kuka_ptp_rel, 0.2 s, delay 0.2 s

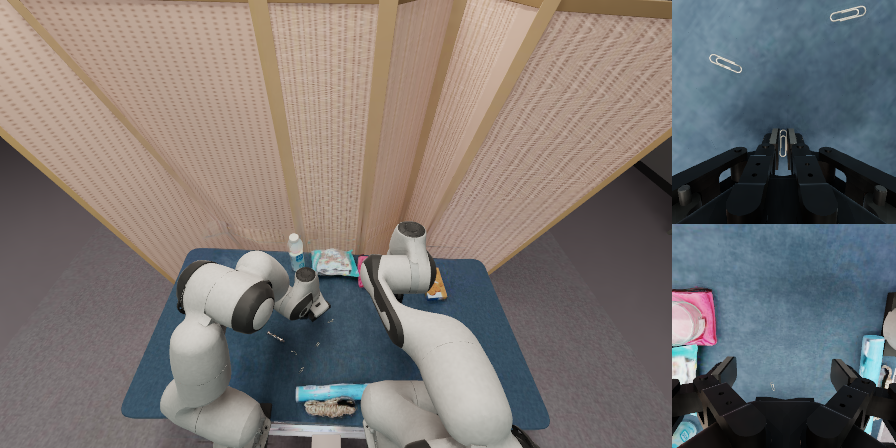R joints -1 -40 1 -153 0 113 45, 337 -253 324, 1 -1 -100, -100 -1 -1, 85. L joints -19 19 -8 -147 8 166 60, 385 37 20, -1 -1 -100, -65 76 -1, 7. Camera -119 -44 1171, 67 -2 -74, -1 -100 2

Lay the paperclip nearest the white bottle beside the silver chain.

L: PTP_REL {A1 -0.13, A2 -2.00, A3 0.09, A4 -0.76, A5 -1.19, A6 -1.31, A7 -2.21}
L: GRIP(0.0)
